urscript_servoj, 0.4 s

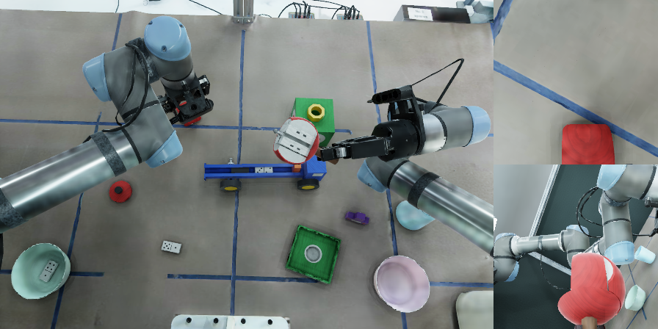R joints 44 -51 51 70 128 106, 416 -166 274, -26 96 9, 40 19 -90, 16. L joints -42 -143 -62 -104 -110 91, 639 142 49, 14 6 -99, -50 87 -1, 66. Camera 195 -22 807, 35 0 -94, 2 -100 1
servoj([0.7712, -0.8925, 0.8838, 1.2186, 2.2307, 1.8550]) # right
rq_move(209) # right
servoj([-0.7329, -2.4915, -1.0868, -1.8188, -1.9112, 1.5849]) # left
rq_move(63) # left

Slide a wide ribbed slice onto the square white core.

rq_move(255) # right
servoj([-0.7249, -2.4971, -1.0537, -1.8482, -1.9080, 1.5784]) # left
